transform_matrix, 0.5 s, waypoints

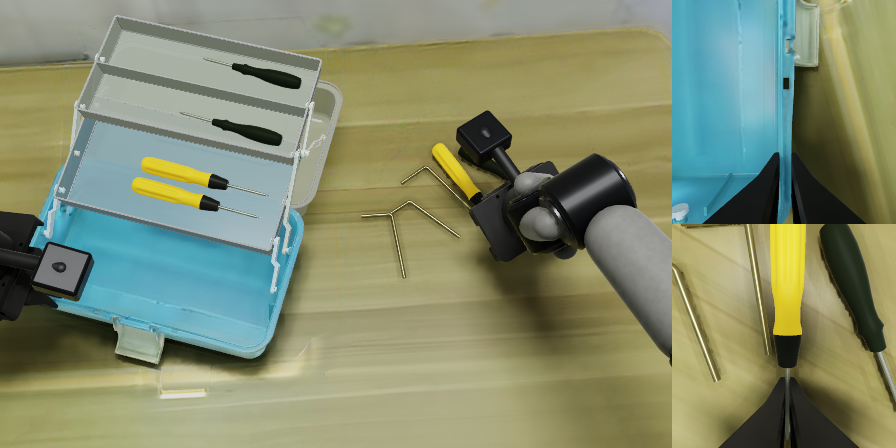R 542 -183 13, 30 17 -94, 51 -86 1, 2. L 451 291 71, -11 -32 -94, -96 29 1, 7. Camera 183 11 879, 38 -2 -92, -4 -100 0
right matrix: 0.804 0.512 0.302 0.542 0.485 -0.859 0.166 -0.183 0.344 0.013 -0.939 0.013; gripper: 0.002
left matrix: -0.271 -0.957 -0.105 0.451 -0.903 0.290 -0.315 0.291 0.332 0.010 -0.943 0.071; gripper: 0.007

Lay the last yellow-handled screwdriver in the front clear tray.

right matrix: 0.727 0.638 0.252 0.540 0.613 -0.769 0.179 -0.169 0.308 0.024 -0.951 0.121; gripper: 0.000
left matrix: -0.271 -0.957 -0.106 0.451 -0.904 0.291 -0.315 0.291 0.332 0.011 -0.943 0.071; gripper: 0.000
